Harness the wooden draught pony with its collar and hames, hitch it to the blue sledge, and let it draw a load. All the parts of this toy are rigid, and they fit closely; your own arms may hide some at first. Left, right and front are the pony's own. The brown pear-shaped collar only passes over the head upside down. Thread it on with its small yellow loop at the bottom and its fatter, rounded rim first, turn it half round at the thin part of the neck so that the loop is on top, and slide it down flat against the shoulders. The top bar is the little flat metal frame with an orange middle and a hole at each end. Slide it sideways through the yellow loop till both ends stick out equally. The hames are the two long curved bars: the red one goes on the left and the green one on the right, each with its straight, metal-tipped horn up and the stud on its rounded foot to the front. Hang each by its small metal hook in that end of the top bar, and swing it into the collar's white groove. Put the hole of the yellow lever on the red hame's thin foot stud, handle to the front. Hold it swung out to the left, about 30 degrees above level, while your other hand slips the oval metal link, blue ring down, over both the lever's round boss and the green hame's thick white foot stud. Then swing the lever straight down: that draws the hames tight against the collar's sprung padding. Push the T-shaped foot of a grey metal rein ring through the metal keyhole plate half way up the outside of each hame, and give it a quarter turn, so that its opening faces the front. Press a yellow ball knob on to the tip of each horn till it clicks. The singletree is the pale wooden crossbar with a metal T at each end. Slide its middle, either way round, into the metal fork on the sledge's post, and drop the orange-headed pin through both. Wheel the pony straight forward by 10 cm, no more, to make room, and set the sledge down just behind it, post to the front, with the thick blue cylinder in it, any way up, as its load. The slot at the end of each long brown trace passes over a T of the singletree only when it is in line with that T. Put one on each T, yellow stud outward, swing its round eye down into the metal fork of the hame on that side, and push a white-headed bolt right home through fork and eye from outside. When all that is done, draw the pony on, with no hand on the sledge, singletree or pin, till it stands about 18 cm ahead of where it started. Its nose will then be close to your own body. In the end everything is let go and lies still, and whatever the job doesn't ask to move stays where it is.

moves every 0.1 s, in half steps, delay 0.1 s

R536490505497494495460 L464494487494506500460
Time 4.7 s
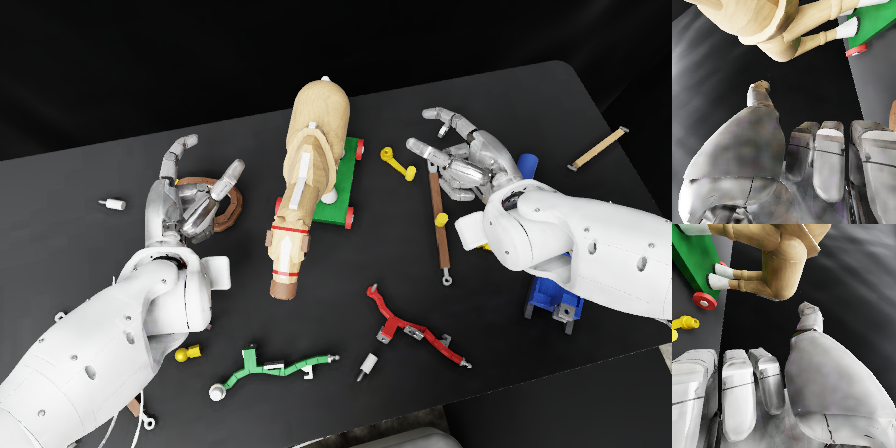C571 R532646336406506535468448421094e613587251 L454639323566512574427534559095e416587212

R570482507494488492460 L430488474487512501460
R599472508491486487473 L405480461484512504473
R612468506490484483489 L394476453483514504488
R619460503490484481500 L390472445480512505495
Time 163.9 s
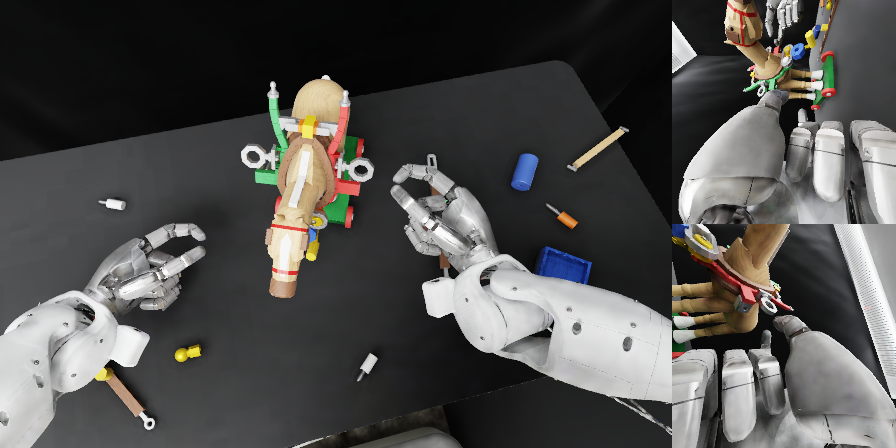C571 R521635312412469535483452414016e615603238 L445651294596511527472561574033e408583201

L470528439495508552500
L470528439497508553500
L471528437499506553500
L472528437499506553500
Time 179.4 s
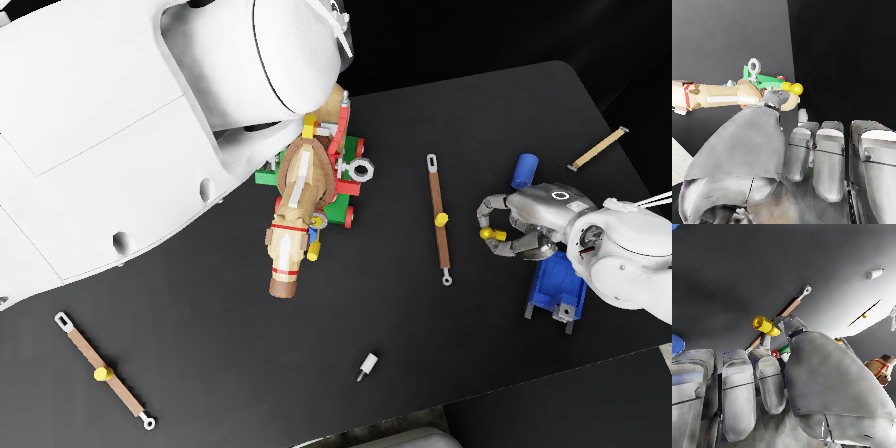C571 R562665309462592495510498401018e630576239 L486595327453575546571501571031e441530233

hold
R479476517501504513490
R457450532500508525490
R440432543502510533490
R432420547502510540490
R433416545502510542490
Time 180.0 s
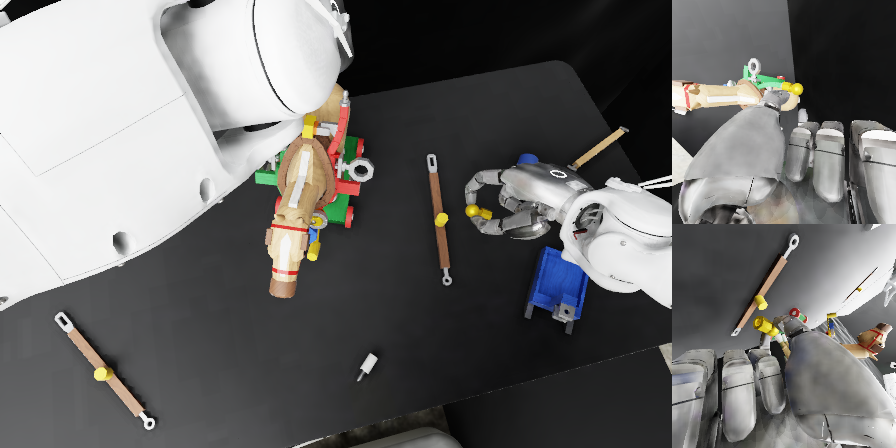C571 R552654316444583498504500400018e628577240 L486595327453575546571501571031e441530233

R433414545502510542490
R433412543502510542490
R436412542502510542490
R436410540501510544490
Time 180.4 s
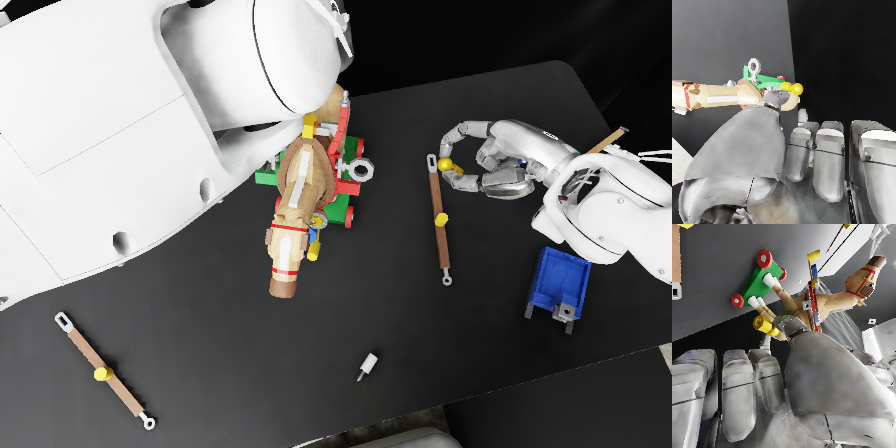C571 R539636326421561505495501400018e625578244 L486595327453575546571501571031e441530233

R434408539501508546490
R437410536498508547490
R436410531498510549490
R437412528497510551490
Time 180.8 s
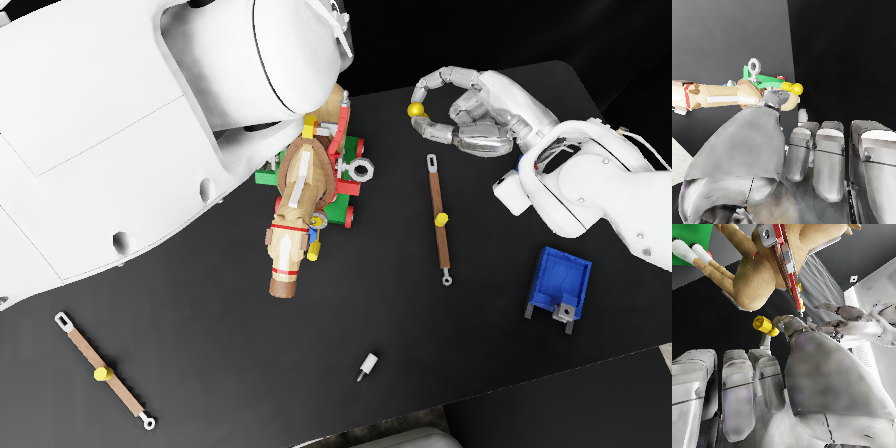C571 R525617334405529511487498401018e619582248 L486595327453575546571501571031e441530233

R436416523495508552490
R435432512491508553490
R435448502489506553490
R446476493487506544490
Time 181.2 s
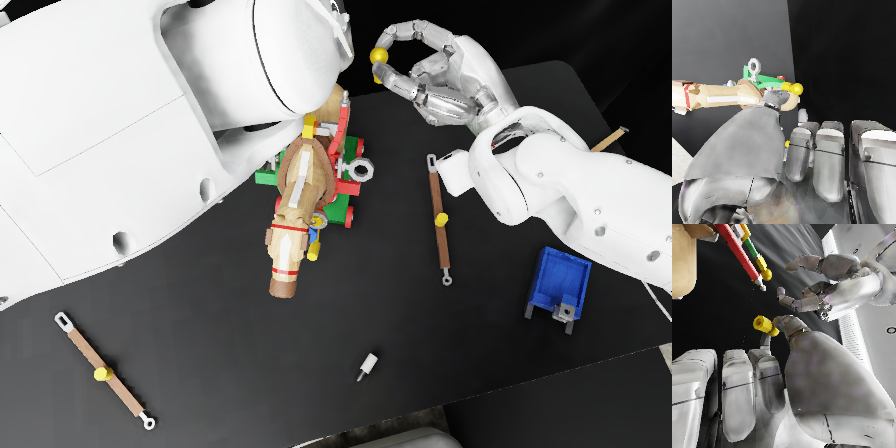C571 R512601338402491518484486402018e610590252 L486595327453575546571501571031e441530233

R454496486485504535490
R475502492491502518490
R493502496
hold
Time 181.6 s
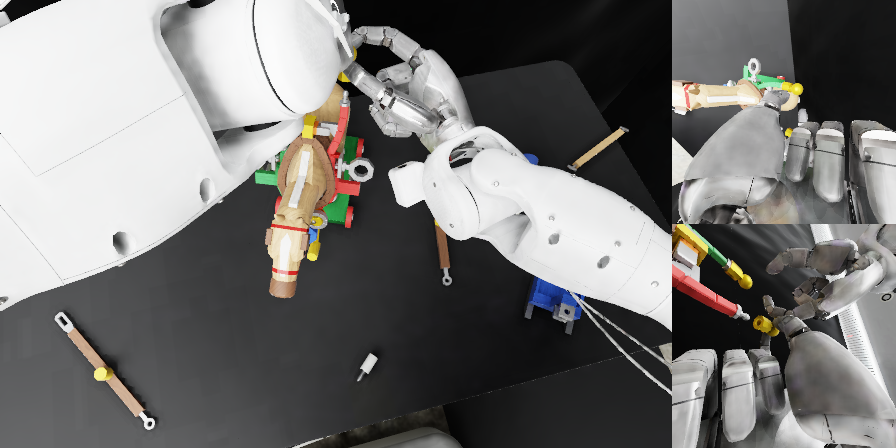C571 R504600336406473522485475404018e602597252 L486595327453575546571501571031e441530233

hold
hold
R500502498
R500504498
R500506498
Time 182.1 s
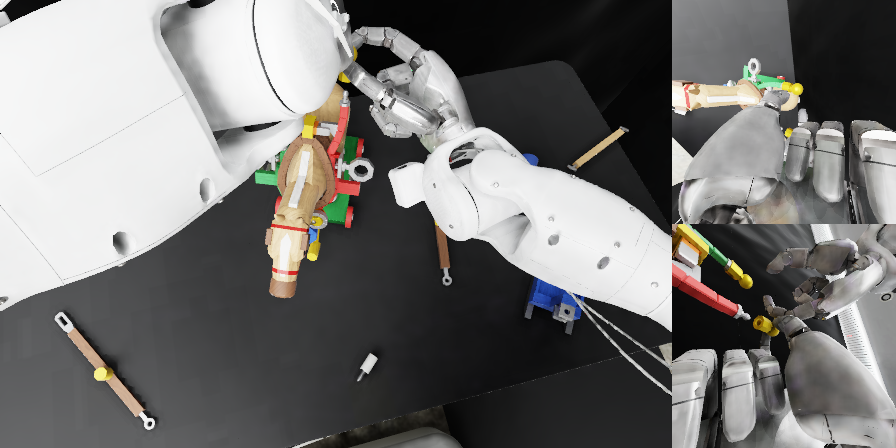C571 R504600336406472522485476404018e602597252 L486595327453575546571501571031e441530233

R499506496
R499506496
R499508496
R499508496499500498490
